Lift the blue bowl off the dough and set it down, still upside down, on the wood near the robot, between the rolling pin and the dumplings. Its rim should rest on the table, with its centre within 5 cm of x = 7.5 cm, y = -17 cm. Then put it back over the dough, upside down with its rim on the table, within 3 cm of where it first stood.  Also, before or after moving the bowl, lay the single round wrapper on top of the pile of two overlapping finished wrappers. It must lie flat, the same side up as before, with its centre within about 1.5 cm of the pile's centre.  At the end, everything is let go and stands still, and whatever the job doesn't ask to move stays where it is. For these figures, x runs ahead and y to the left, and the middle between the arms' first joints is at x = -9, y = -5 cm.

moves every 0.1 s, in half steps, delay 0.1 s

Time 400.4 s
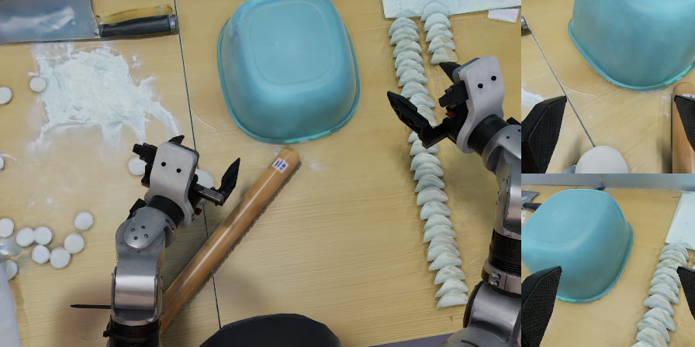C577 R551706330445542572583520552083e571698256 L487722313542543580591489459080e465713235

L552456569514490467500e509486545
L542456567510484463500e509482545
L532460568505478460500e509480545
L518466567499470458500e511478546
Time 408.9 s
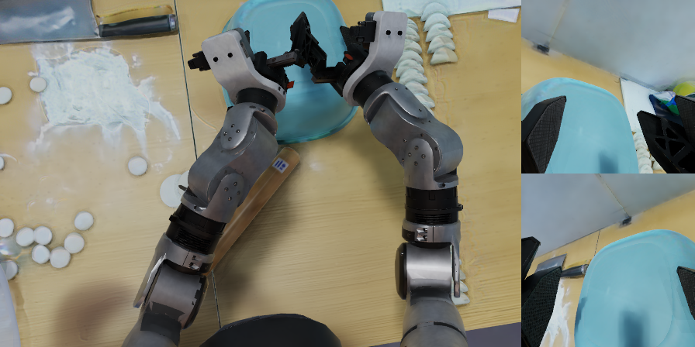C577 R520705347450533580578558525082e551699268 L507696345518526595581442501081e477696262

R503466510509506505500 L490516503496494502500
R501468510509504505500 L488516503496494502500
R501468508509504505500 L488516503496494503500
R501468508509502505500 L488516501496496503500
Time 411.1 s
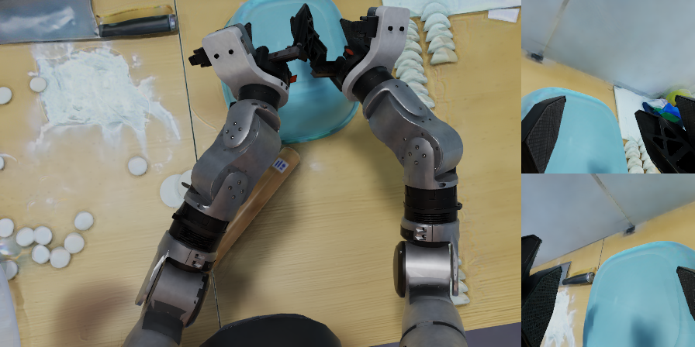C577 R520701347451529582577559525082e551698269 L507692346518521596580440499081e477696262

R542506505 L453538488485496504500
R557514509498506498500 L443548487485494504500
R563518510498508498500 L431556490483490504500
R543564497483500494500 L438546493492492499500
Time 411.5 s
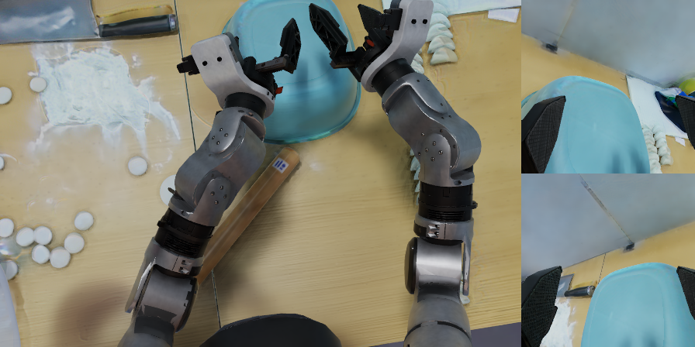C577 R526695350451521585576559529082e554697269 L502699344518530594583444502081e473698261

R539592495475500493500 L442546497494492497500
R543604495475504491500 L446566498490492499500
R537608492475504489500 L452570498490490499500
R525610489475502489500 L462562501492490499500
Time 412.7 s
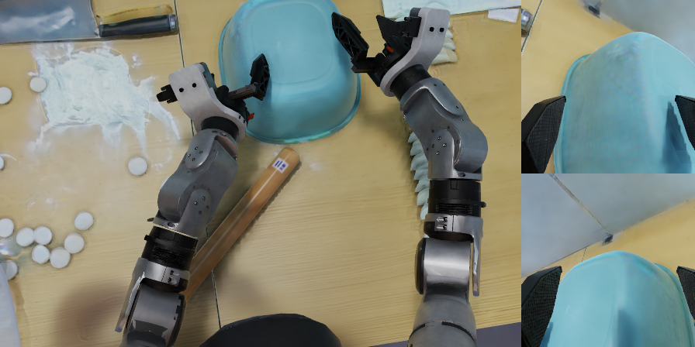C577 R533708352453525585576561525082e556696269 L494720341516540590582444510081e470703256

R509562479481500492500 L479496504502492500500
R506548485485498492500 L485496504
R503530490491500495500 L488498503
R501516494494500497500 L492500501
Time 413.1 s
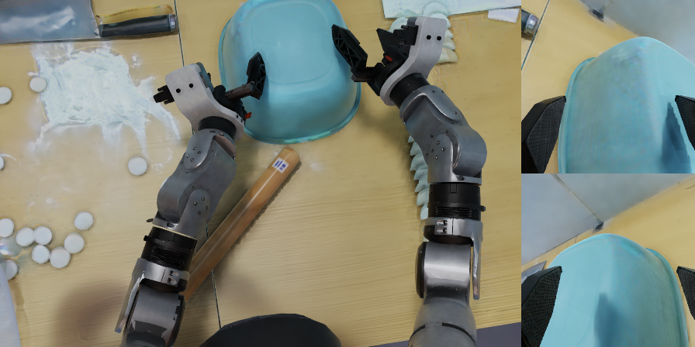C577 R534715350453532582577560521082e557697268 L493720342514540591582444512081e470703256

R502504498 L496500502
hold
hold
hold
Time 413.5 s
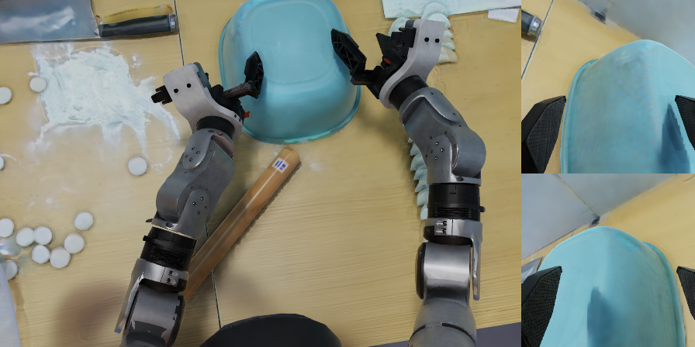C577 R534716350454534582578559520082e556697268 L492720342513540591582444513081e470703256

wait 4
R494506499 L507500505502502500500
R490512499 L513502508504502500500
R482524498 L523506513508504501500
R474534497500500496500 L534508516510506499500
R470536494 L532508516508506501500
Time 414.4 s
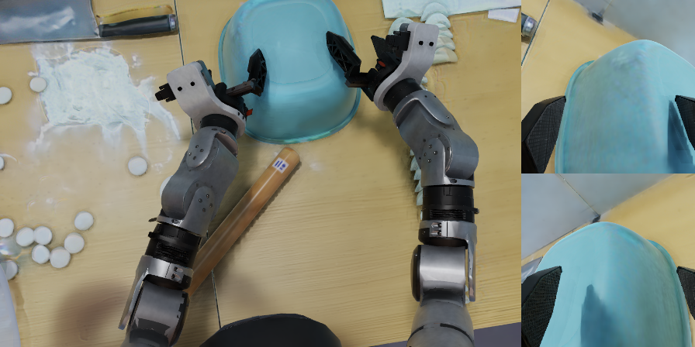C577 R531718350454533582578560520082e555698267 L494721344514537592582444511081e472702257

R474528495 L527508511
R476516497 L523506507
R476508497 L524502503
R480504496 L520500502
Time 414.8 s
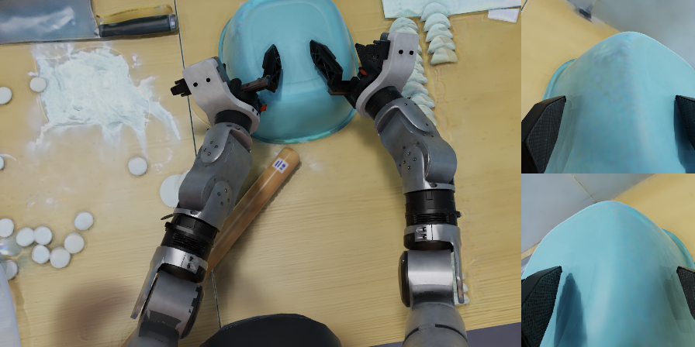C577 R527722349454534582578559520082e552700267 L498722346515535592582443508081e476700259

R484500498 L516500502
R488500499 L512500499
R490500499 L512498499
R490500497 L512498497
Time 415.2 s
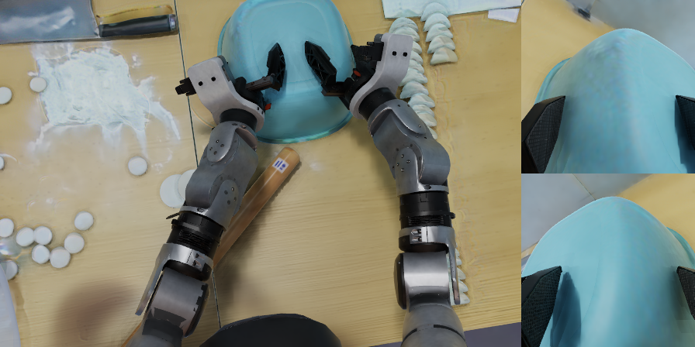C577 R526723349455534583579558519082e551701266 L499722346514535593582444509081e477699260

R490500497 L512498497
R490500497 L512498497
R490500499 L512498497
R490500499 L512498497
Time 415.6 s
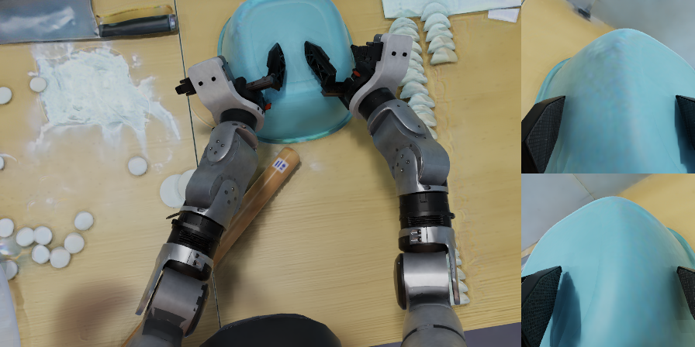C577 R526723349455534583579558519083e551701266 L499722346514535593582444509081e477699260

R492500497 L510498497
R492500499 L510498499
R492500499 L508500499
R492500499 L508500499
R492500497 L508498499
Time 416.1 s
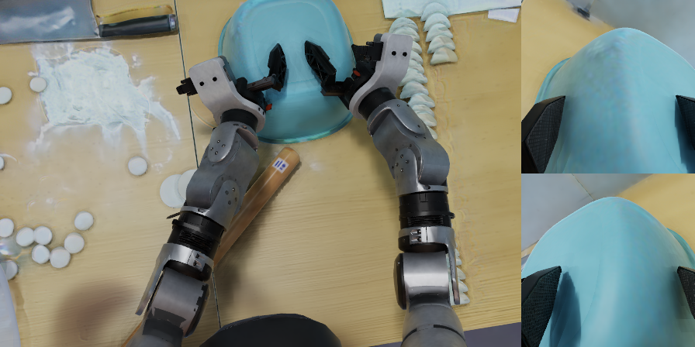C577 R526723349456534583580558519083e551701266 L500722346514535593583444509081e477699260

R494500497 L506500499
R494500497 L506498499
R494500497 L506498499
R492500497 L508498499
R494500497 L508498499
R494500499 L508500501
R494500497 L508500499
R490500497 L514500500
R488500497 L516500500
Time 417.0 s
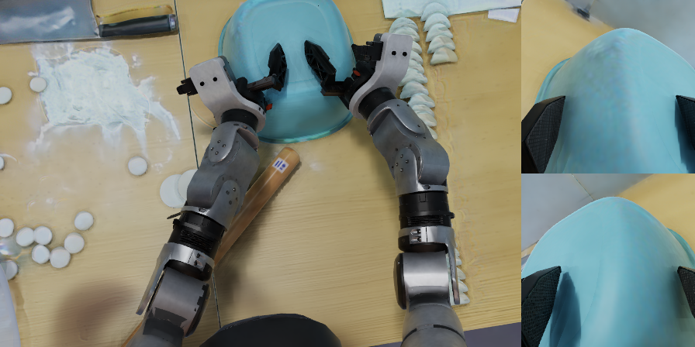C577 R526723349456534583580557519083e551701266 L500722346514535593583444509081e477699260

R490498497 L516500500
R488498497 L516500498
R486498496 L516500498
R486498496 L516498498
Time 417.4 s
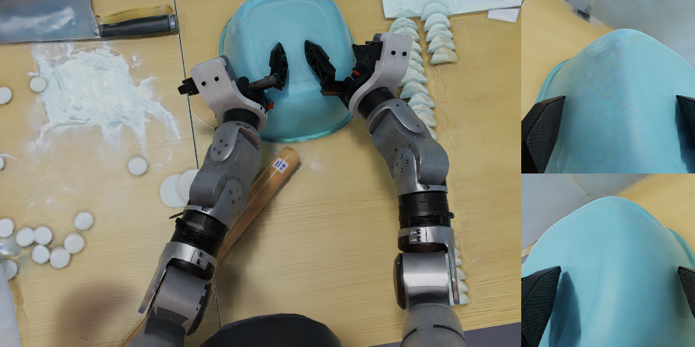C577 R526723349457535583580557518084e551701266 L500722346513535593583445509081e478698260

R486498496 L518498498
R484498496 L518496498
R484492496 L520492498
R484486496 L520486498
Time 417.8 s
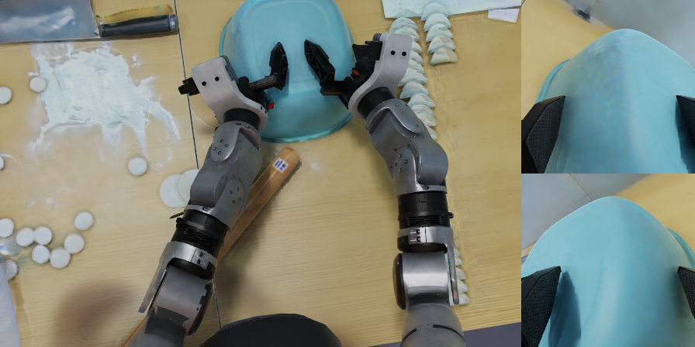C577 R526723349457535583581557518084e551701266 L500722346512535593583445510082e478698260

R482480496 L520478498
R482474496502496504500 L522470499502506496500
R482474496503496506500 L522474499504506497500
R482480496501496506500 L521480496502506496500
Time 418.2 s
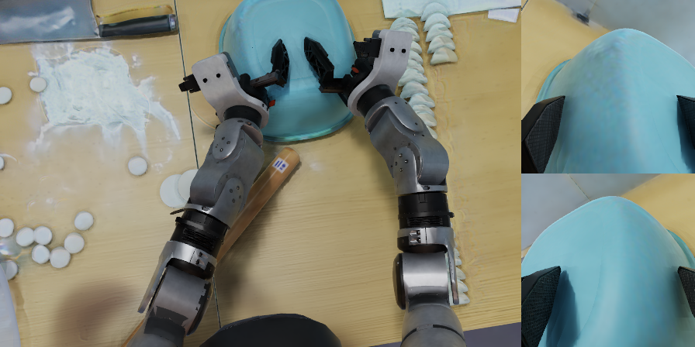C577 R526720349459535584582555517084e551701266 L500719347511535593583446510082e478698260

R483488494501494506500 L521488496500506496500
R483492494501494508500 L521492496500506496500
R480492496501494508500 L521494496500506496500
R480492496501494508500 L521494496500506496500
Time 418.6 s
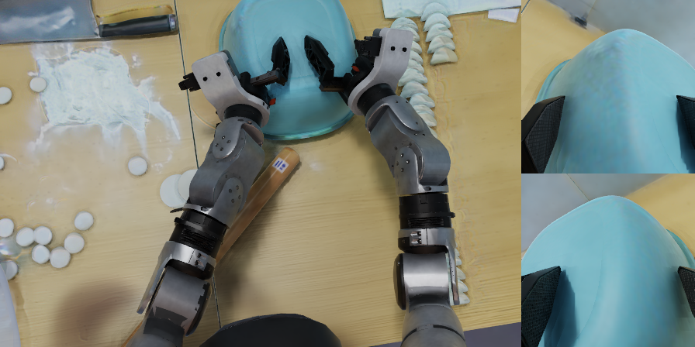C577 R526719349459535584582554517084e551701266 L500718347511535593583446510082e477698260

R480492496501494508500 L521494496500506496500
R480492496501494508500 L520494498500506496500
R480492496501494508500 L520494498500506496500
R478492495501494508500 L521496496500506496500
R479492493501494508500 L523494497500506496500
R480492496501494508500 L522494499502506496500
R480492496501494508500 L522494499500506496500
R478492495501494508500 L523494497500506496500
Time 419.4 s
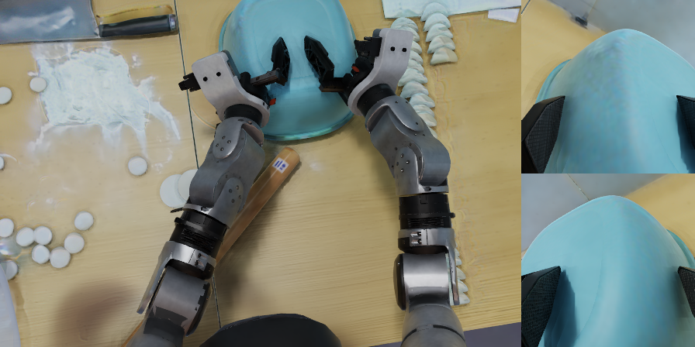C577 R526719349459535584582554517084e551701266 L500718346511535593583446510082e477698260

R480492496501494508500 L523492497502508496500
R480492496501494508500 L522492499502508496500
R480492496501494508500 L522492499502508496500
R480492496501494508500 L520494498500508496500
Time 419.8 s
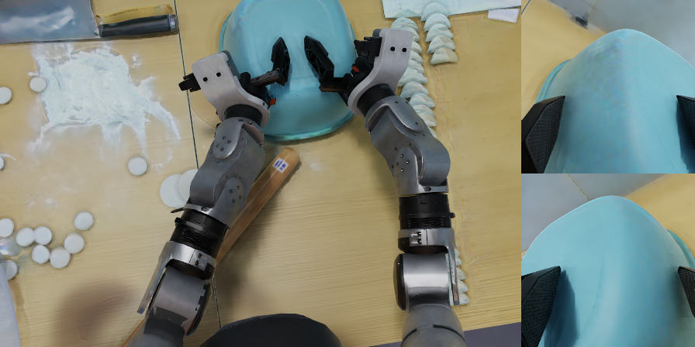C577 R526719349459535584582554517084e551701266 L500718346511535593583445510082e478698260

R480492496501494508500 L520492498500506496500
R480492496501494508500 L520492498500506496500
R480492496501494508500 L520492498502506496500
R480492496501494508500 L522492499502506496500
R480486496501494508500 L523484497502506496500
R478480495501494508500 L523478497502508496500
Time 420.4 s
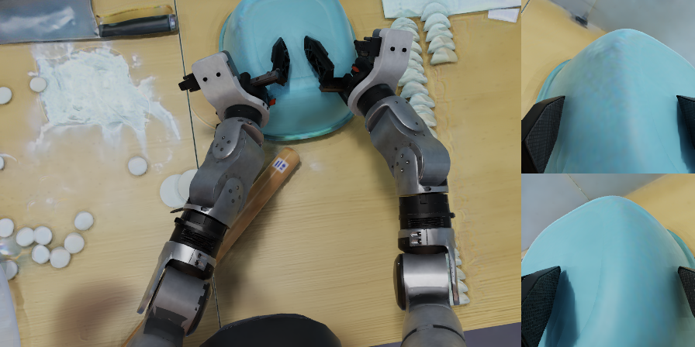C577 R526719349459535584582555517084e551701266 L500719346511535593583446510082e477698260

R478462495503494508500 L525460497504508497500
R479450493505494509500 L523452497504508497500
R479438493507494509500 L525442495506508497500
R478434495509492509500 L525438495506510497500
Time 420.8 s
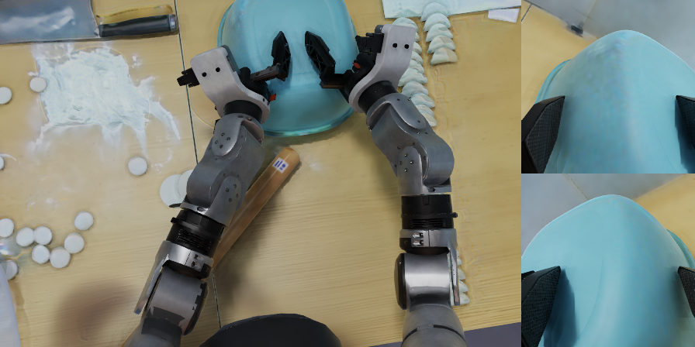C577 R526715349459534585582555517084e552701266 L500713347511533594584446509082e476698260

R478436495507492507500 L525436495506510497500
R476436495507492509500 L527436495504510497500
R477448493507492509500 L527446497504510497500
R475460493505492509500 L527458497505510495500
